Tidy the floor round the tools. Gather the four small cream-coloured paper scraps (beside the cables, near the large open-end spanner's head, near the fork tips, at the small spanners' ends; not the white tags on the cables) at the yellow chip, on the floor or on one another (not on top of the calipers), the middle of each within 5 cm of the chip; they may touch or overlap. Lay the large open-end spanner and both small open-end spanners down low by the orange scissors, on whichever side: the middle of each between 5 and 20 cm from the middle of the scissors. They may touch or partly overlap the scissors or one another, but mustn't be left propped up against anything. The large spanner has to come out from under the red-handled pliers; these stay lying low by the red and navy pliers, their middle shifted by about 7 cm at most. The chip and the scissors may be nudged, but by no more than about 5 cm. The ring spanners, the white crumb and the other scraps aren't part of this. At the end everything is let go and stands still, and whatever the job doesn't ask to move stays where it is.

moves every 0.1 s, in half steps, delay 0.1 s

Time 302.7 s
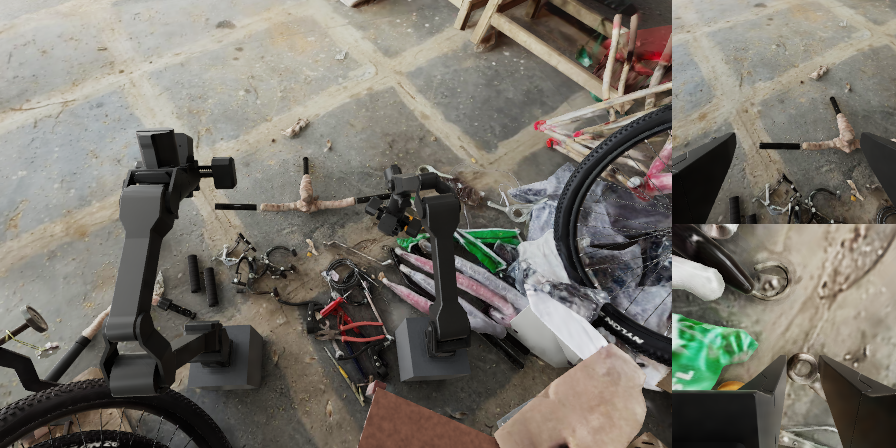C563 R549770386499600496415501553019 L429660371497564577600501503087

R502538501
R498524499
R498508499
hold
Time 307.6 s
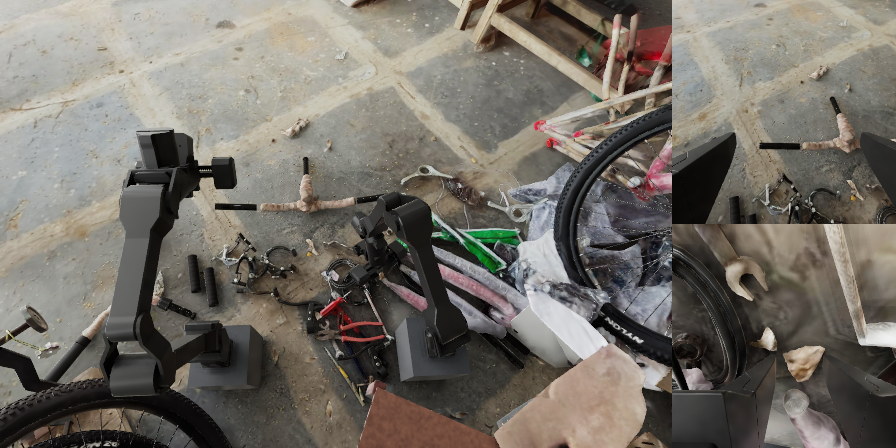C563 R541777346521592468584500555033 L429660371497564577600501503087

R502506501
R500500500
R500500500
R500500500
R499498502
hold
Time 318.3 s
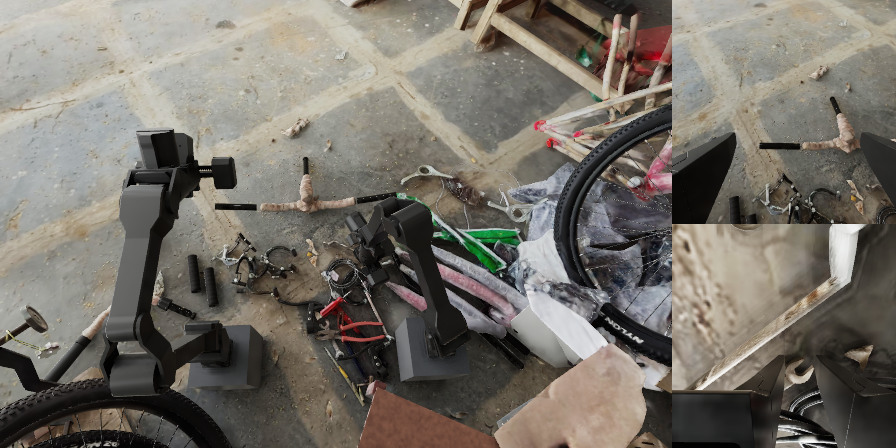C563 R529777354496600498540500409019 L429660371497564577600501503087

R498500501500500500488
R500500500500500500489
R500500500500500500494
R500500500500500500494
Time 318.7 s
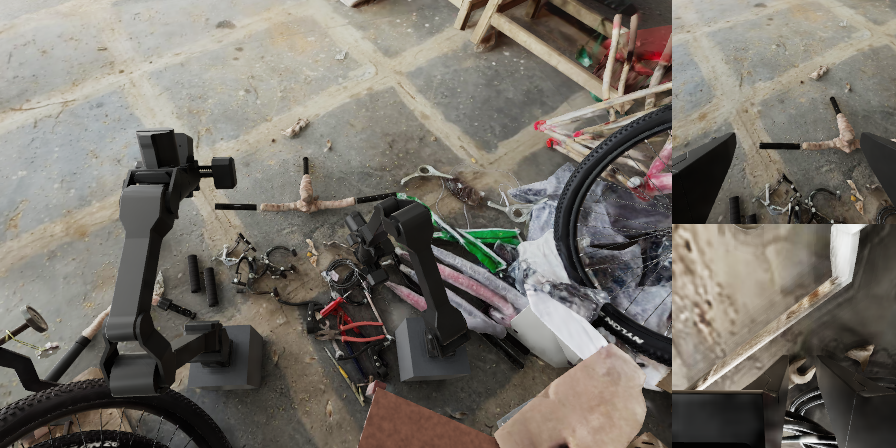C563 R529777354496600498540500409016 L429660371497564577600501503087

R500500500500500500494
hold
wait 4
R506500500500512500490
R510498501498526501490
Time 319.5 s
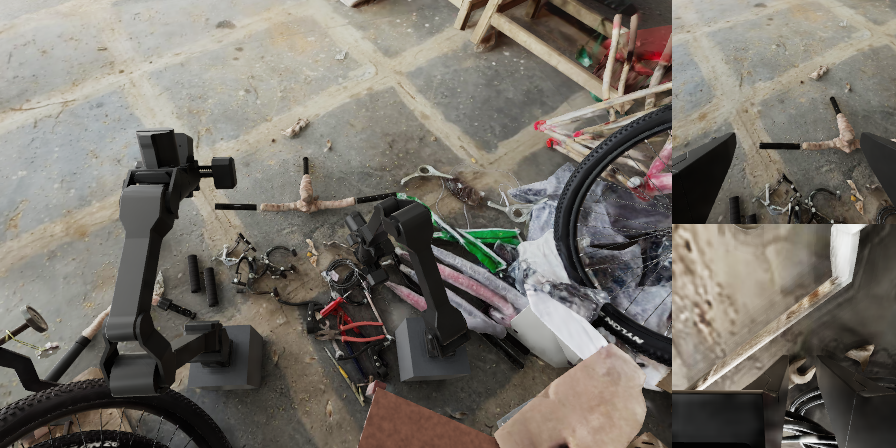C563 R529777354496600498540500408016 L429660371497564577600501503087

R515498500498524501490
R515500500500514500490
R513500498502508501490
R513500498500508500490
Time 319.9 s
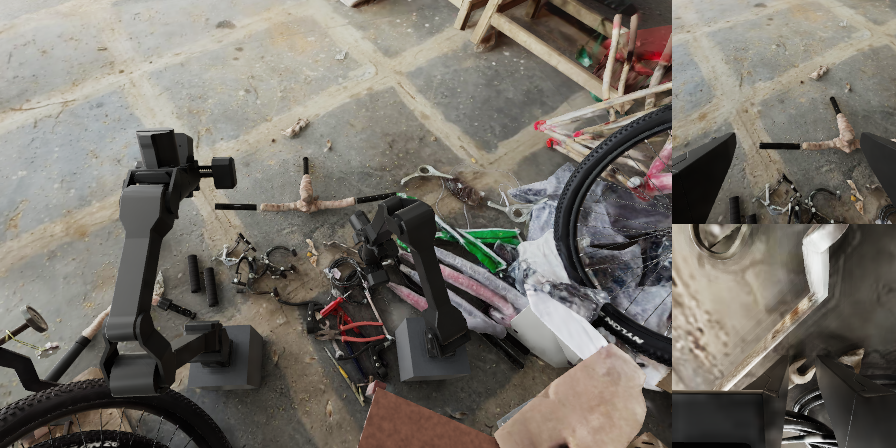C563 R531777354496600498527499404015 L429660371497564577600501503087

R509500498
hold
hold
hold
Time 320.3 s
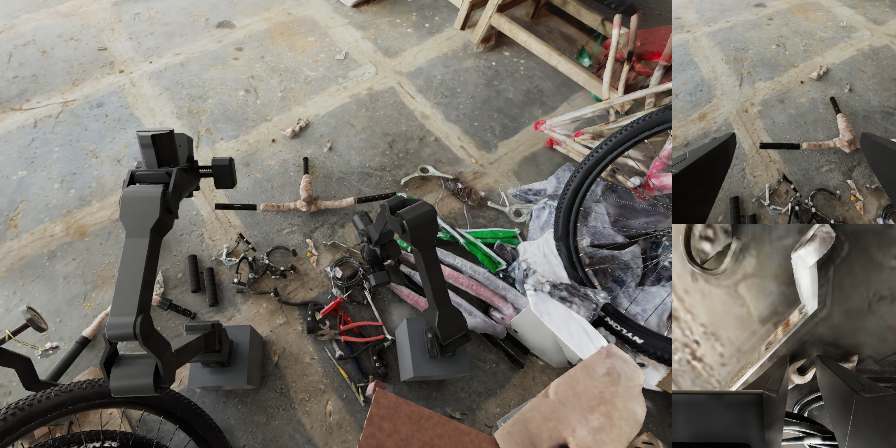C563 R533777353496600498524499403015 L429660371497564577600501503087

R493498504502492501490
R486498506502486501490
R481500507500484500490
R479500506500482500490
R479500506500482500490
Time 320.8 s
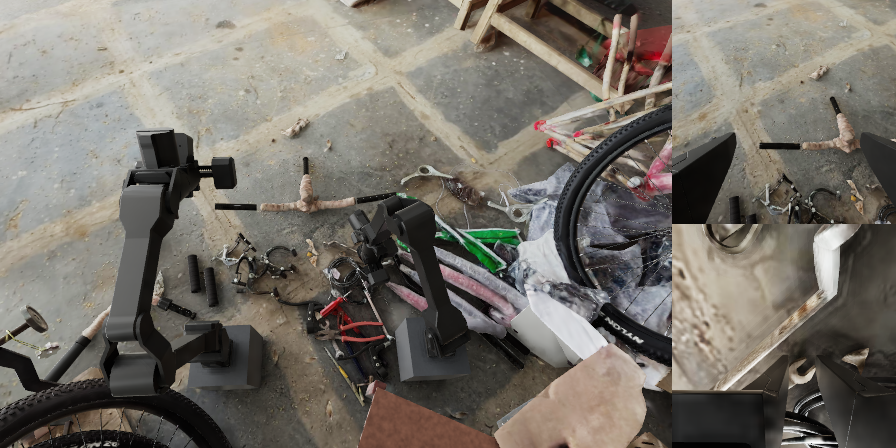C563 R530777355496600498532500405015 L429660371497564577600501503087

R479500508500482500490
R480500511500498500490
R483500514500514500490
R485500514500522500490
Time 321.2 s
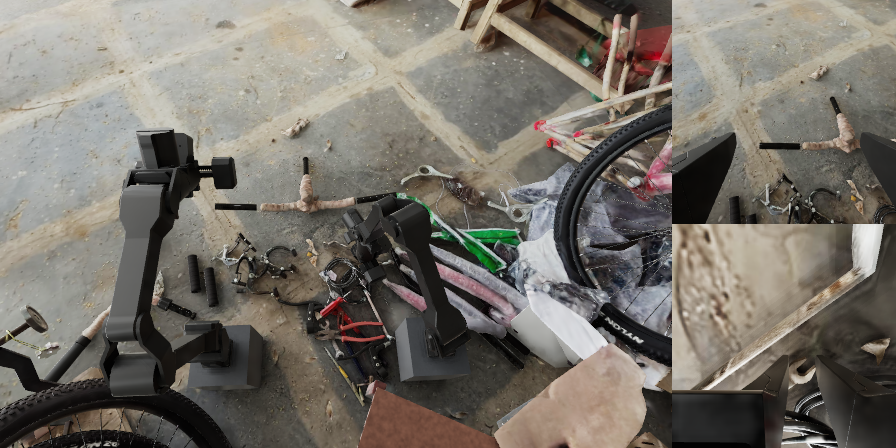C563 R526777356496600498539500408015 L429660371497564577600501503087

R487500515500522500490
R491500508500512500490
hold
hold
